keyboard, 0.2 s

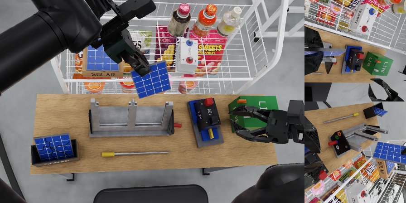R 360 754 213, -73 62 29, 38 1 93, 30. L 86 682 327, 61 78 -11, 23 -31 -92, 6. Camera 854, 13 94 32, 99 -14 0

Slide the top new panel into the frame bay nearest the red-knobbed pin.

L> d7 r2 s1 e5 j3 x6
